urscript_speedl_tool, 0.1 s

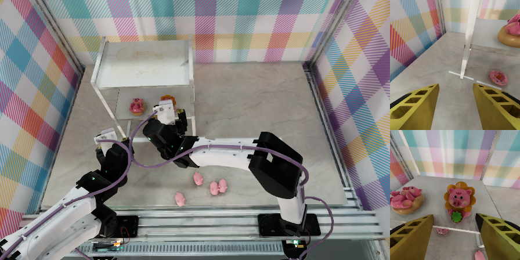R -106 671 452, -14 30 94, 99 -5 16, 72. L -290 722 361, -32 45 83, 93 0 36, 55. Camera 854, -1 87 50, 100 1 0

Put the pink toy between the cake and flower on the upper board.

speedl(in_tool([-0.018, -0.019, -0.086, 0.87, -0.24, -0.34]), a=5) # right
rq_move(56) # right
speedl(in_tool([0.000, 0.000, 0.000, 0.00, 0.00, 0.00]), a=5) # left
rq_move(103) # left
